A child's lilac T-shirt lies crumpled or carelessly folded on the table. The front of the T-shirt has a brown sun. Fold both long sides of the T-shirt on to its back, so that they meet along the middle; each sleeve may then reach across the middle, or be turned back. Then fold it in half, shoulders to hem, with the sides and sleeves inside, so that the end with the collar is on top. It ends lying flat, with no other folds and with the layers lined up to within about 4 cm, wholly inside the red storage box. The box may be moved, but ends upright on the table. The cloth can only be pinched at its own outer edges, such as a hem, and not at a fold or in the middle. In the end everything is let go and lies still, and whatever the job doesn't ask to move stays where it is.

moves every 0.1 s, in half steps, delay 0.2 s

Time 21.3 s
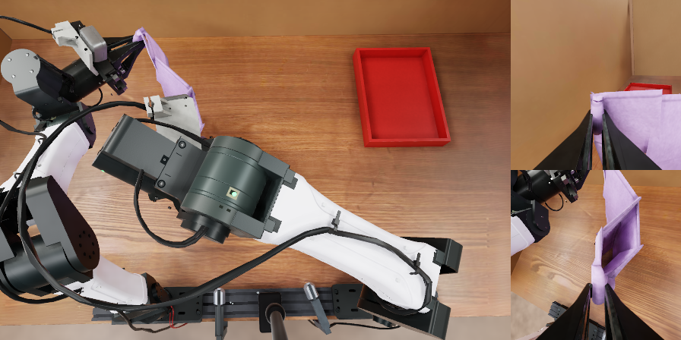C572 R468615293464578551592523531012 L447619353579494561561520423011

R558508515508514490490 L589532515500526508490
R564496518510518492490 L589532513502524511490
R567498521509520494490 L585530512506522511490
R567502522508520493490 L585528512508522512490
R567506522505520495490 L585530512508520512490
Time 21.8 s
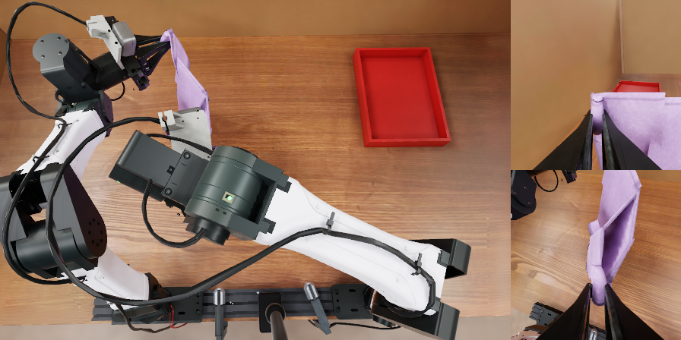C572 R476624293475582552595511528012 L462625357587499550549517415011

R566510524503520497490 L583534512507520514490
R566512524503520497490 L583536512507518516490
R567518522500518498490 L581538513509520516490
R567522522498518500490 L579540515510520519490
R565522522496516501490 L575544514512522519490
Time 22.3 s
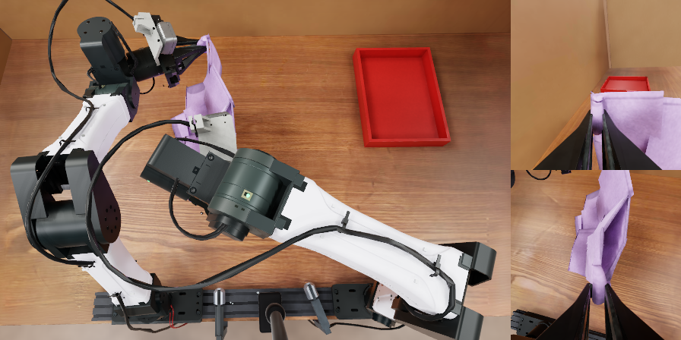C572 R486631295485584553598505520012 L478632360593507537536516408011

R557522518495514503490 L573546514514524521490
R556528514493510503490 L573548514516524522490
R559536513491508502490 L573550514519522525490
R561540513489506502490 L571556511519520525490
R561544511489502502490 L567558512517516526490
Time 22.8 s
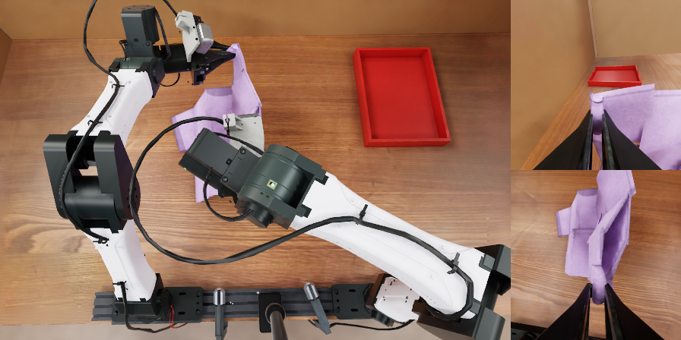C572 R497640299490586550599505511012 L491643363595520523520514403011

R559546511489500502490 L563560511516512528490
R560548509489498502490 L557560510515508528490
R558548508489496502490 L557564510512506529490
R556550508490494500490 L557568510508502530490
R554550507490492500490 L557574510507498534490
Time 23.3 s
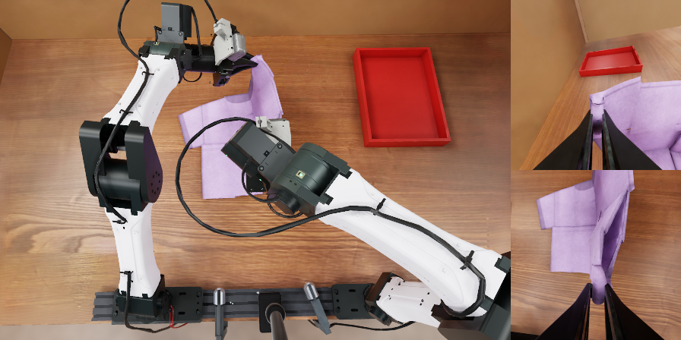C572 R509653301492590543600505508012 L503654366592536518511521403011

R554552507492492500490 L555576510507496536490
R552552507492492500490 L553576509506492538490
R552552507492492500490 L551576511508490541490
R550554507494492501490 L549578510507488542490
R550554507496492501490 L547578512509486543490
